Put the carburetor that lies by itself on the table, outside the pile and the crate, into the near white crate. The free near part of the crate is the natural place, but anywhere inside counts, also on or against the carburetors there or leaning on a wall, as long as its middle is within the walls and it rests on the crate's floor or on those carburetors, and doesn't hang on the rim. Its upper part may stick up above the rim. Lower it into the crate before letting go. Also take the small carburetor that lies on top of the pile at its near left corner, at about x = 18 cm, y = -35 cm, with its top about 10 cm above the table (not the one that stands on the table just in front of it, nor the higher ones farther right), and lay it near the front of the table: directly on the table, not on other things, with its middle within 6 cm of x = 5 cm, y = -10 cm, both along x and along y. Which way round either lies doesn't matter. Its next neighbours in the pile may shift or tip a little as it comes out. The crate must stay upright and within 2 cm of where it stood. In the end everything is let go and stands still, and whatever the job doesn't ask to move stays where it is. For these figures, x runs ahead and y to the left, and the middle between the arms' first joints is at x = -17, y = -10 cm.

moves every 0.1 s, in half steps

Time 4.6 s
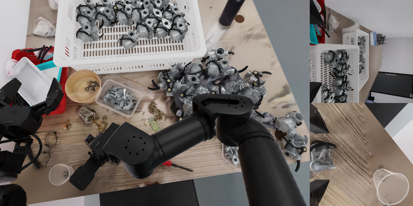C573 R449676252471595491421481559091e550613269 L414619309500527596600498500108e423648181

R500500500500498500460
R502500502500500500460
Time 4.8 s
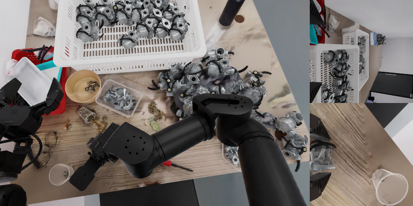C573 R448676252471595490421481558060e550613269 L414619309500527596600498500108e423648181

R502500500500500500460
R502500500500500500460
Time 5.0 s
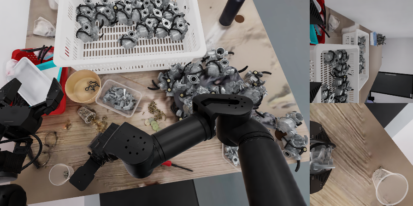C573 R448676252470595491421481558049e550613269 L414619309500527596600498500108e423648181

R502500500500500500460
R502500500500500500460
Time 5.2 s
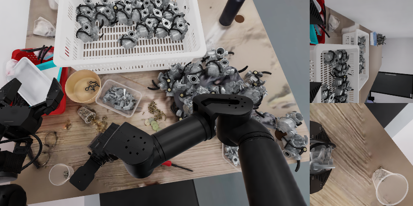C573 R449676252470595491421481558049e551613269 L414619309500527596600498500108e423648181

R502500500500500500460
R504484502
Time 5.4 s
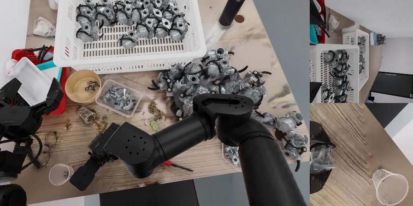C573 R449676252471595490421482558049e551612269 L414619309500527596600498500108e423648181

R506468503
R508436505
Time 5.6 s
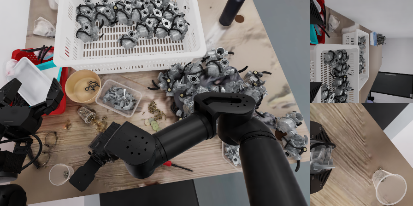C573 R450672252472595490421483558049e551611270 L414619309500527596600498500108e423648181

R512418505
R517394514
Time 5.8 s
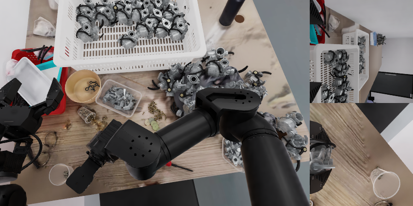C573 R452664252472595489420483558049e552607272 L414619309500527596600498500108e423648181

R520382520
R528384545504506502490
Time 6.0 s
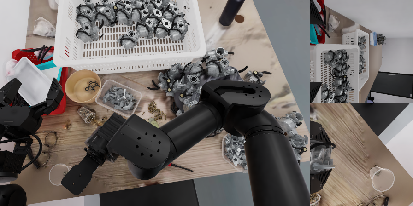C573 R455653254472595489421483558049e553602275 L414619309500527596600498500108e423648181

R536394564504512502490
R544422590504522502490
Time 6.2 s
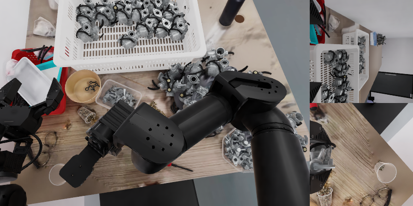C573 R460644261472595491424483562049e557598277 L414619309500527596600498500108e423648181

R546444605504526502490
R552462613502528502490
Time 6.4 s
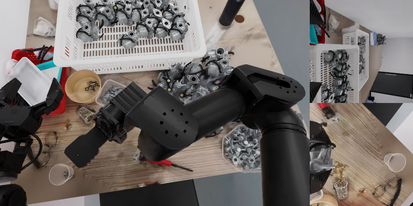C573 R465639271471595495430482569049e563595277 L414619309500527596600498500108e423648181

R550466615502528502490
R552470613500528502490e553468495
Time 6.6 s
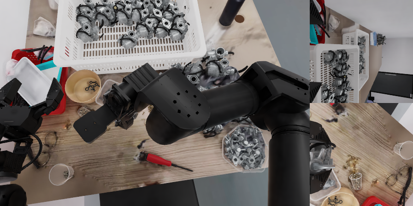C573 R469637280470595497435482574049e567594276 L414619309500527596600498500108e423648181

R552470611500526500490e547466496
R553464619502526500490
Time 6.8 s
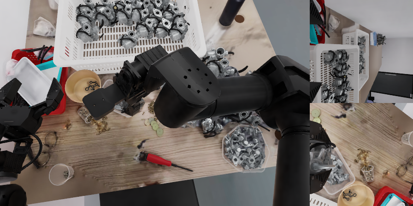C573 R475634293470595499443483581049e573590275 L414619309500527596600498500108e423648181

R552466615502526500490
R552470615502528502490
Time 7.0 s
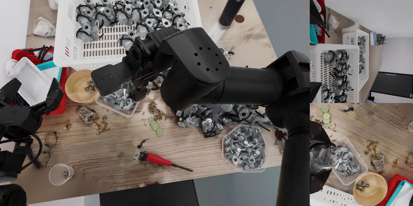C573 R480632304470595502451483586049e576588275 L414619309500527596600498500108e423648181

R550472615502526502490
R543476619500526500490
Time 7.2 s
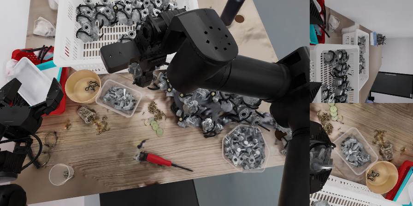C573 R486630315471595505459483590049e577586275 L414619309500527596600498500108e423648181

R537480622500528500490e489468511
R525484623502526500490e474470516
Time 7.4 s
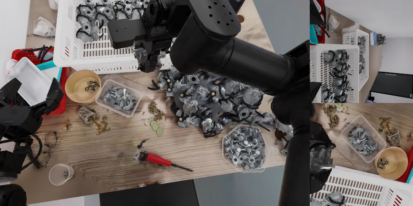C573 R489628327471596507468483593049e576583276 L414619309500527596600498500108e423648181

R521490624502526500490
R515494624502526500490
